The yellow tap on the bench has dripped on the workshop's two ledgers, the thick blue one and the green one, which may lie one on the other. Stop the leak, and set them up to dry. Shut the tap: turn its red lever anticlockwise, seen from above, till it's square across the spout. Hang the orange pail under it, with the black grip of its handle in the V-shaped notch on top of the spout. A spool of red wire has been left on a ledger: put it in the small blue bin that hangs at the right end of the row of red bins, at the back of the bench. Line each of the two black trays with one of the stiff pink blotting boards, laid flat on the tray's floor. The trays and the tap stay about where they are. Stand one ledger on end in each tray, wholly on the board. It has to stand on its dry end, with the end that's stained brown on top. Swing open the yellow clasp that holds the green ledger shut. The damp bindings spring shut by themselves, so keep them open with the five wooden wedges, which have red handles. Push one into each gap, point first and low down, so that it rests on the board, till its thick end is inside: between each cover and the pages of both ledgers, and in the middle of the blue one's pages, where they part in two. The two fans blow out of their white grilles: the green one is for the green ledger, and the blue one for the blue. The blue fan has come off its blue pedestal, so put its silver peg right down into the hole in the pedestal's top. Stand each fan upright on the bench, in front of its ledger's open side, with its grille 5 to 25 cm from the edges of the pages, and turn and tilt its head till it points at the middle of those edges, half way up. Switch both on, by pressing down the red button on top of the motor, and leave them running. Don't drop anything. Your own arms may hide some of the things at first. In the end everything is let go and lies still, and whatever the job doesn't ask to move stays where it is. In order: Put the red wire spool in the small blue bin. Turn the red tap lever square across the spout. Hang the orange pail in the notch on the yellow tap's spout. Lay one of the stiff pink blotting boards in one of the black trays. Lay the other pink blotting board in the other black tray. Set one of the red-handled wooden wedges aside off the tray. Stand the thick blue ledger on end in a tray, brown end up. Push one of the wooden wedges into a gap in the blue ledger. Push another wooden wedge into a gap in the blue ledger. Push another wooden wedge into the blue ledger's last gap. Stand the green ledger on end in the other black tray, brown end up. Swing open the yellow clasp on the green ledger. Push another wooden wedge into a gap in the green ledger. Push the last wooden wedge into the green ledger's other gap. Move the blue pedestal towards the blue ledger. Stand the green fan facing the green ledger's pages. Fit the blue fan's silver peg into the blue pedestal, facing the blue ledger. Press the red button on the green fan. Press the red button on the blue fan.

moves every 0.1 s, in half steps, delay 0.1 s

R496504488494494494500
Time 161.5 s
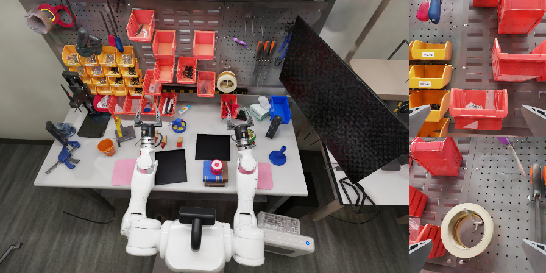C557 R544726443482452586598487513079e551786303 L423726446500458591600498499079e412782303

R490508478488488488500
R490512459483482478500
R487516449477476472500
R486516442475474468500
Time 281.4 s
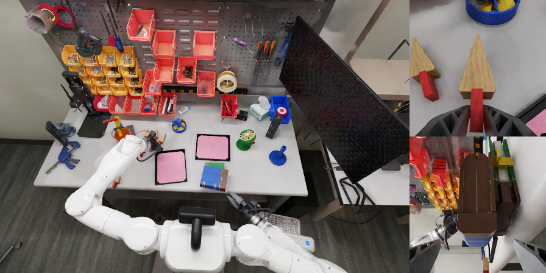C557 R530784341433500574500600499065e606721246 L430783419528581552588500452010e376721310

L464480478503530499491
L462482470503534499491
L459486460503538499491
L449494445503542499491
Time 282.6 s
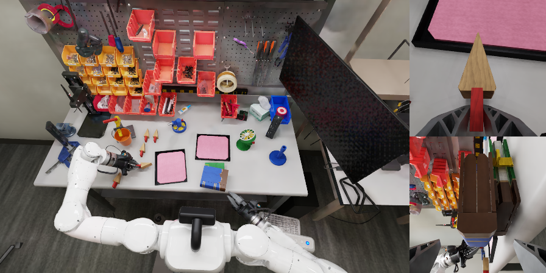C557 R530784341433500574500600499065e606721246 L404787383559580513522499402010e371721296

L493500496
L499496502
L501496503
L501496503
L501496503
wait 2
R486500515
R472498530503500499500
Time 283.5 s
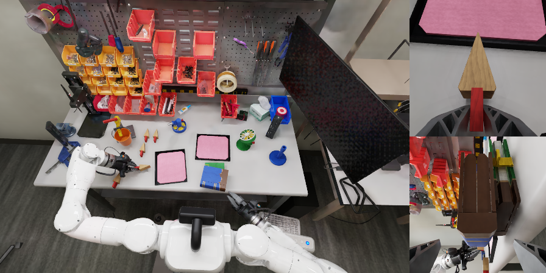C557 R530784342433500574500600499065e606722247 L402787381559580511519500402010e371721295

R459496540
R454498544
R462498535
R471500524
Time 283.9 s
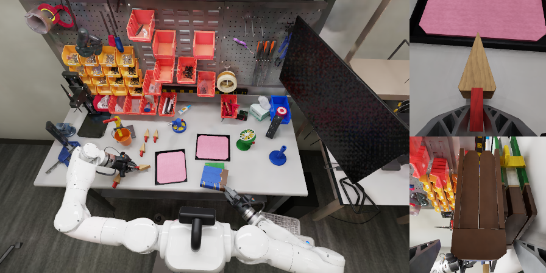C557 R524783349433500574501600501065e609725256 L402787381559580511519500402010e371721295

R485502512498500499460
R492502502498500499460
R500502500499502502460
R501500498499502502460
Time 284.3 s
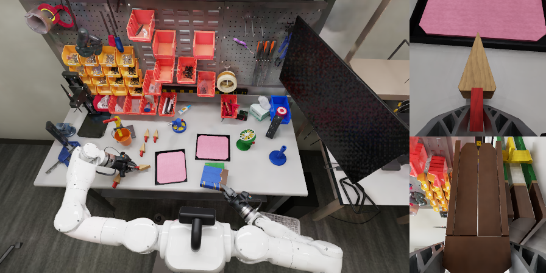C557 R520783353433500574501600501044e611726262 L402787381559580511519500402010e371721295

R501500498499500502460
R500500500500500500460
hold
hold
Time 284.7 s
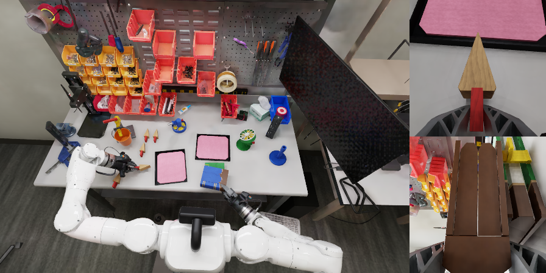C557 R520783352433500574500600500044e611726262 L402787381559580511519500402010e371721295

hold
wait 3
R500474500
R498450499
R491436506509492496490
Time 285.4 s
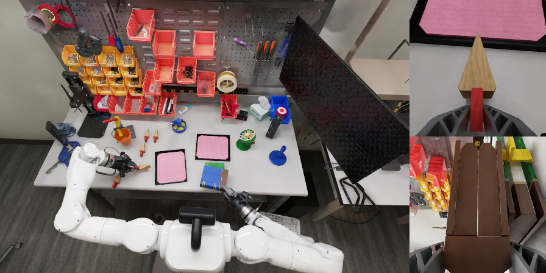C557 R520781352433501574501600499044e610725259 L402787381559580511519500402010e371721295

R483438513517482492490
R476448520524472484490
R471454524529466480490
R469458528530464478490
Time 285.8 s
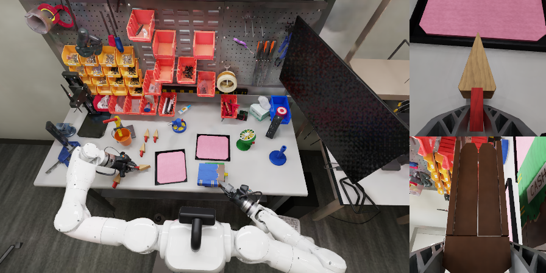C557 R516772354422499563508599511044e609725256 L402787381559580511519500402010e371721295

R468458529531464477490
R467458531533464478490
R467458531533462478490
R467462534533462478490
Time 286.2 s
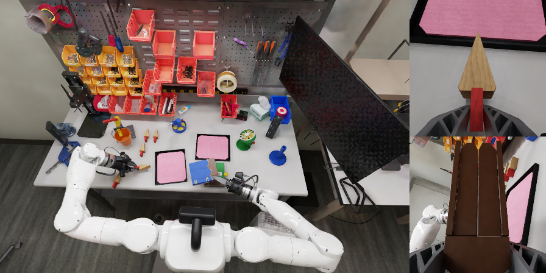C557 R509765359408503540517593534044e611725271 L402787381559580511519500402010e371721295

R468462537533464478490
R467464538533466478490
R467464538533466478490
R466466540533466478490
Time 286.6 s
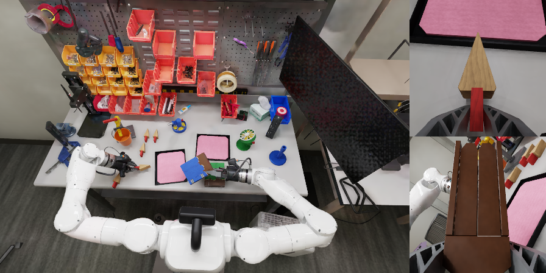C557 R503760364402511519520581555044e610721288 L402787381559580511519500402010e371721295

R464468543533466478490e464478596
R461470544533466478490e456478595
R457472546533468478490
R456478545533468478490
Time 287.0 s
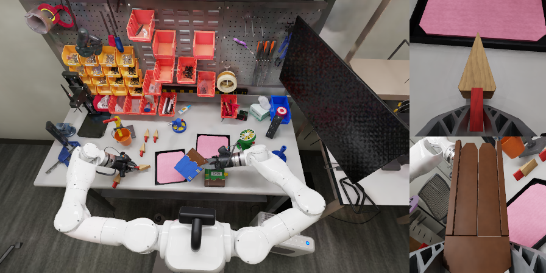C557 R494756372404529495515561578044e602715310 L402787381559580511519500402010e371721295

R454476547534468476490
R450482547534470476490
R446484546534470476490
R441492541534470476490
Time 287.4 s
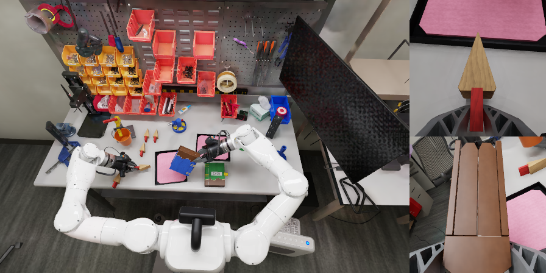C557 R485754380414548483504540591044e586707326 L402787381559580511519500402010e371721295

R440496540535470474490
R436504536535472474490
R433510536535474474490e398478536
R433516532534474476490e401486528
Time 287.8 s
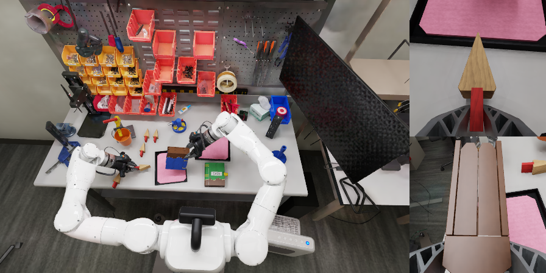C557 R473756387430568480489518598044e566700337 L402787381559580511519500402010e371721295

R431514528531476479490
R448510520524482484490
R466506517517488487490
R487502513509496494490
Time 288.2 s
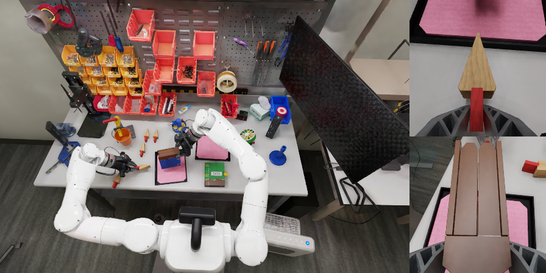C557 R461760392443581484475502597044e549698341 L402787381559580511519500402010e371721295

R494496506
R500494504
R500494504
R501494503
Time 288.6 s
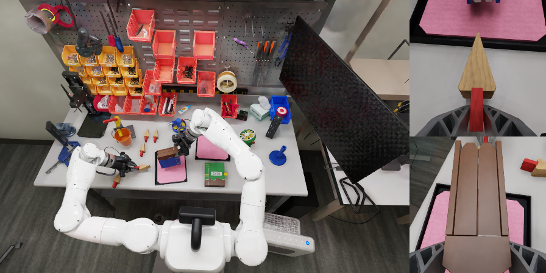C557 R460760393445582485473500596044e546697341 L402787381559580511519500402010e371721295

R501496503
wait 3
R501514503499498502490
R501532503
R502546501498498503490
R502546501
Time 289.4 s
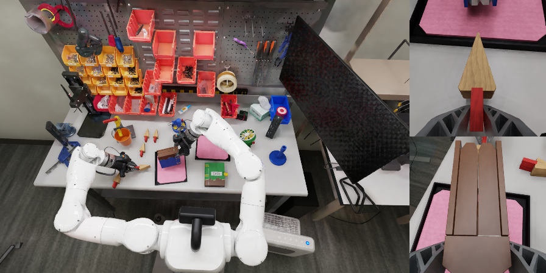C557 R460763393444581485473499596044e547699342 L402787381559580511519500402010e371721295

R503534502
R503524499
R501512498
R503508499
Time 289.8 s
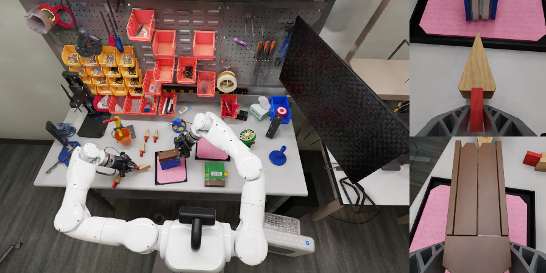C557 R460768394443581484472500596044e547702342 L402787381559580511519500402010e371721295

R501504498
R501504498
R500504500
hold
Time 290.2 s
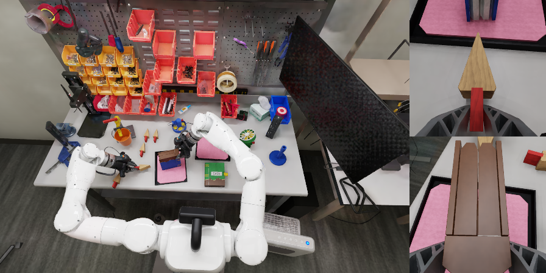C557 R460769393443581484472500596044e548702342 L402787381559580511519500402010e371721295

hold
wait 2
L515504507
L530508512
L547512515
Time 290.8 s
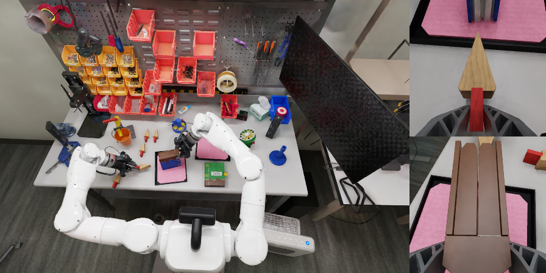C557 R460769394443581484472499596044e548702342 L403787382559580512520501402010e371721296

L556516516498504499490
L551516513497506501490
L539514510497506501490
L518508504
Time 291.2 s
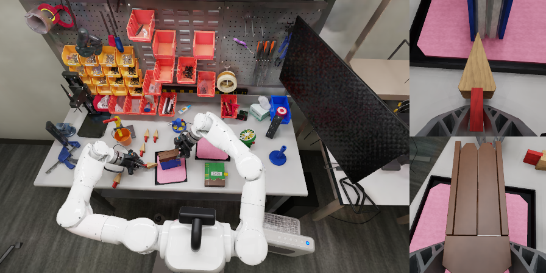C557 R460769394443581484472499596044e547702342 L413789386559580511517500402010e372721299

L507506500
L501504498
hold
hold
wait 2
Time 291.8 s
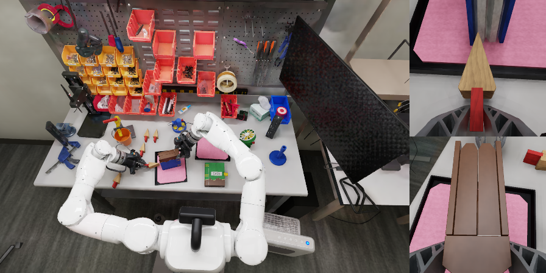C557 R460769394443581484472499596044e547702342 L414790386559580510516500401010e373721301

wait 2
L504500500
L508500503500502500490
L511500502
L512500503501504498490
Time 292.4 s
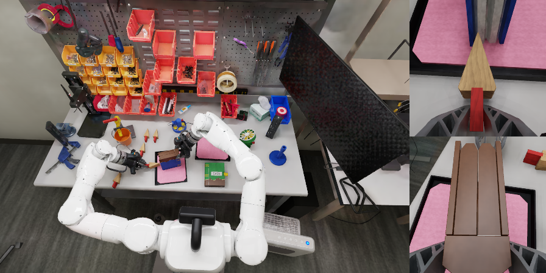C557 R460769394443581484472499596044e547702342 L415790386559580509516500401010e373721301

L511502502
L511502502
L504500500
L504500500
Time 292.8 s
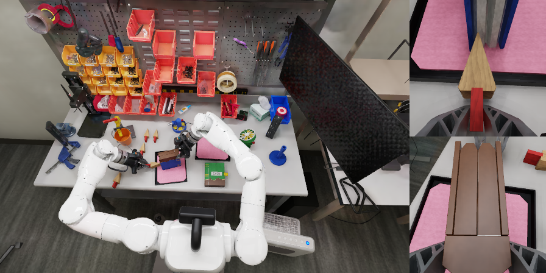C557 R460769394443581484472499596044e547702342 L417791387560580509515500401010e373721302

L501500506
L498500511
L498500515500502500490
L499500513
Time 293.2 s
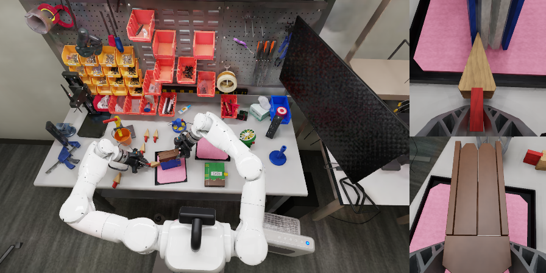C557 R460769394443581484472499596044e547702342 L417791388560580509514500401010e373721303

L506500513500504500490
L511498509
L515498509500504500490
L515498509500506500490
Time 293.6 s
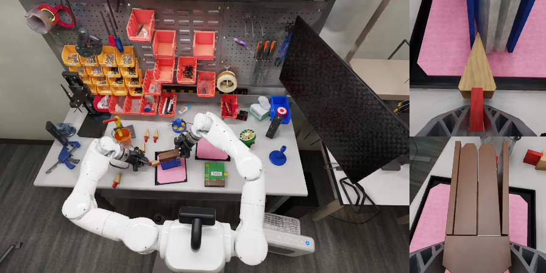C557 R460769394443581484472499596044e547702342 L418791390560580507512500401010e374721306

L518498509500506500490
L518498509500506500490
L518498509
L518500509503506499490
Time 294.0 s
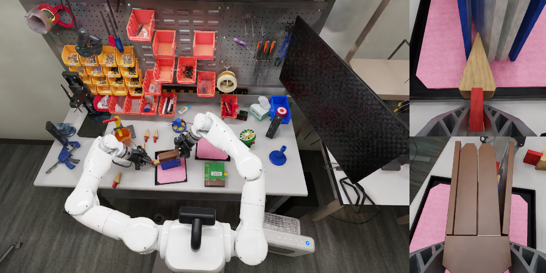C557 R460769394443581484472499596044e547702342 L421791391560580505508499400010e376721310

L518500509
L518498509500504500490
L519498507e508488517
L519498507500504500490e508488517
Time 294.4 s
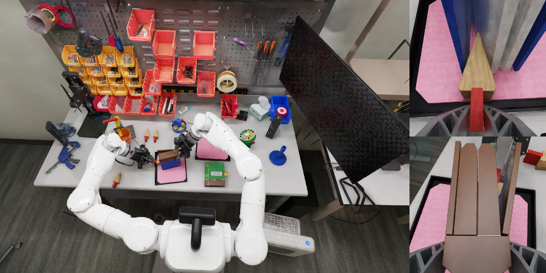C557 R460769394443581484472499596044e547702342 L425791393561580503505500400010e377721313

L516498508500506500490
L521498508500506500490
L519500507
L518502504
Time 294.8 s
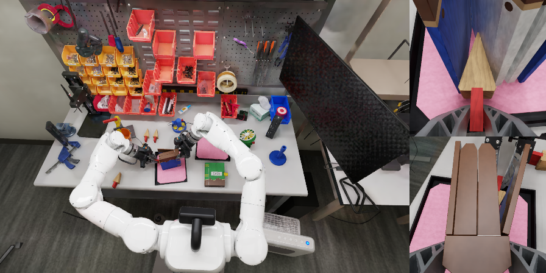C557 R460769394443581484472500596044e547702342 L429791394561580501502499400010e379720316

L512500503
L512502500
L513504501
L513504501
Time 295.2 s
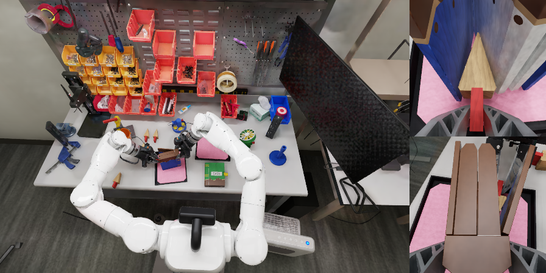C557 R460769394443581484472500596044e547702342 L431791395560580501502500400010e379720317

L512508500
L512510500
L507508500e504490505
L504504498500502500514e502490504
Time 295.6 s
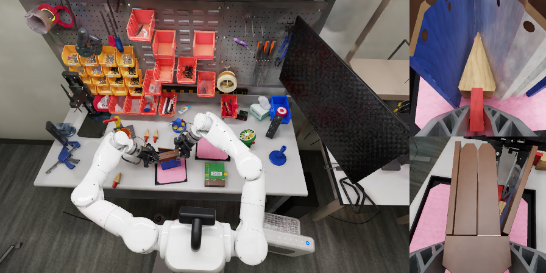C557 R460769394443581484472500596044e547702342 L433792396561580501502500400010e379720317

L499504497499502502512
L499504497500502500510
hold
hold
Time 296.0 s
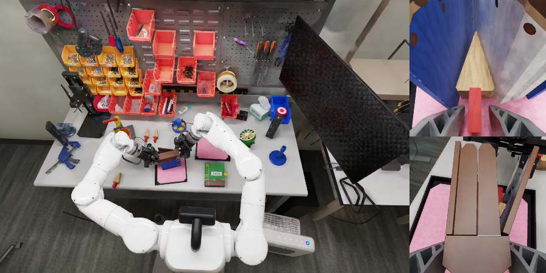C557 R460769394443581484472500596044e547702342 L434793395561579500501500400021e380719318

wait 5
L486480501
L469460500
L452456494503490499513
L442464483503480499513
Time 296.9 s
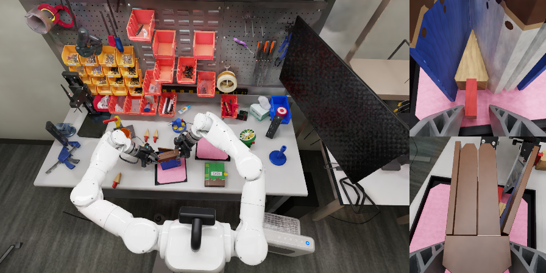C557 R460769394443581484472500596044e547702342 L429789394561579501502499400024e379718315

L448484475504466498508
L460494480505456496500
L474498489505452496500
L487496502505452496500
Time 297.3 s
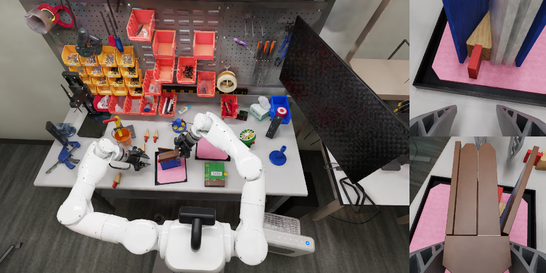C557 R460769394443581484472500596044e547702342 L418787391559578519530501404034e372720299

L493492512505452496500
L491492518505452496500
L488492519505452496500
L488492516505452496500
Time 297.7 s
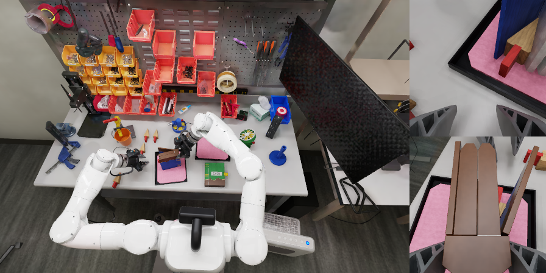C557 R460769394443581484472500596044e547702342 L415786394551576539559502419034e370722286

L484494511505452496500
L481494507503452495500
L476496504502450497500
L475494503504450498500
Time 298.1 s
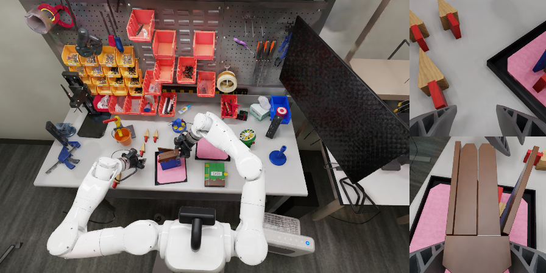C557 R460769394443581484472500596044e547702342 L408785398532573560587502451034e370724276

L477494500505454496500e503498476
L478494498505458496500e502492485
L482498498501468498500
L492500497501478498500
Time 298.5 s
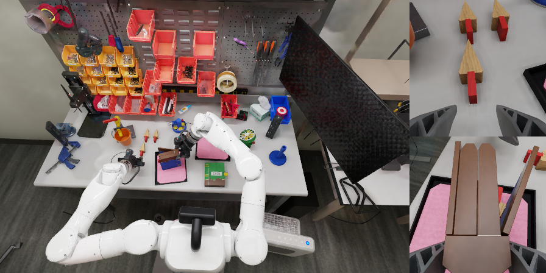C557 R460769394443581484472500596044e547702342 L402784398512571569599500483034e371725272

L499498502501490498500
L506500499
L504498500
L503498502
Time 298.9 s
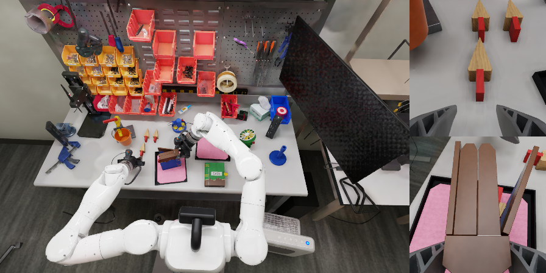C557 R460769394443581484472500596044e547702342 L401784398507571570599499490034e371724272

L503498502
L503498502
L503498499
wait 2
L503514514
L505528529
L505542538
L503548542498500503500
L501542533
